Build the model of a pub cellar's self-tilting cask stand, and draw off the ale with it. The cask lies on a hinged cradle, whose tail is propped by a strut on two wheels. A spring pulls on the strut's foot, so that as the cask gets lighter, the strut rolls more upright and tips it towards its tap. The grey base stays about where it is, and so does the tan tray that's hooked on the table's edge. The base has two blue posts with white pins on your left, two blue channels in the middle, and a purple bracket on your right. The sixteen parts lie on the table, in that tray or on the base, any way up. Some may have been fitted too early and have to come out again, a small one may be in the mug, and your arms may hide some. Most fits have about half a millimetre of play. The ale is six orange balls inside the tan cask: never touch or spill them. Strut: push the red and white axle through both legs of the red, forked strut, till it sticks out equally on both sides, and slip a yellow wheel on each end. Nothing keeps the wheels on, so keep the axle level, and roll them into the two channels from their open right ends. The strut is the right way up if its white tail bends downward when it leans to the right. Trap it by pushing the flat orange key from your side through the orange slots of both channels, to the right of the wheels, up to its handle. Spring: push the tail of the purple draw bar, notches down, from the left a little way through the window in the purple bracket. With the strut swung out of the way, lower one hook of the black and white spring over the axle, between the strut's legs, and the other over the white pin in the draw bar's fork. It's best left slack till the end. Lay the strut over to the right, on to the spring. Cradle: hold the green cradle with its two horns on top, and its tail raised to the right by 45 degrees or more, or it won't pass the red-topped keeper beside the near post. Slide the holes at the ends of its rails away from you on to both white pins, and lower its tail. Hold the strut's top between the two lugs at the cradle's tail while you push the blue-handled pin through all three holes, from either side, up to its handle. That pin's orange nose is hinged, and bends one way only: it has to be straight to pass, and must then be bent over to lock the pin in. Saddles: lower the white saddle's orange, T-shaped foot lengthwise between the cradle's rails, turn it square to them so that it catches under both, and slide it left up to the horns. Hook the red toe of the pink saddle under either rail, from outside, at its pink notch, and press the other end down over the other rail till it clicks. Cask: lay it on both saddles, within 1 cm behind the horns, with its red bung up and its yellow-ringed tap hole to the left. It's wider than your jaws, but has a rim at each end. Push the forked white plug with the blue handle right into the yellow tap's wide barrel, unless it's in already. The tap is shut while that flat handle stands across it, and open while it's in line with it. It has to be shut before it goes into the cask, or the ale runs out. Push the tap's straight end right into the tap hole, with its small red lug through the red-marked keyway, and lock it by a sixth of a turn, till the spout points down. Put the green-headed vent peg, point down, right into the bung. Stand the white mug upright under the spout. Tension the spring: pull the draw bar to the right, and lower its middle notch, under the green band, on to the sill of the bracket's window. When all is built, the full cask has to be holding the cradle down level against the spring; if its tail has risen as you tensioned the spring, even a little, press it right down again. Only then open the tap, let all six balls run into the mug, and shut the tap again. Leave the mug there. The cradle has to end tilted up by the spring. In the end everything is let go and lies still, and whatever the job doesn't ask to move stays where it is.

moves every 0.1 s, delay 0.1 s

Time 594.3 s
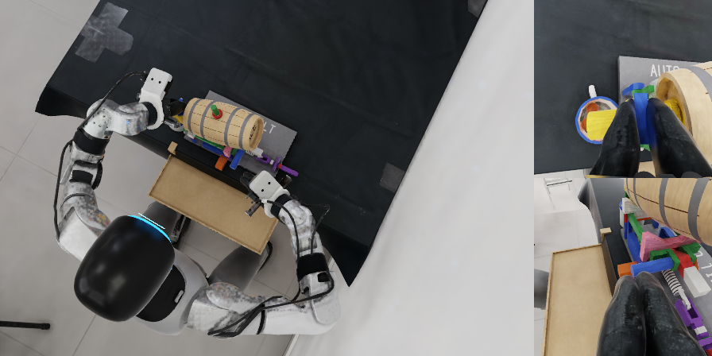C579 R489774306432542560566500575000e528739236 L455771349547575546586473457009e405754303

L498498501e494495501
L498498501e494495501
Le494495501
Le494495501
Le495495501
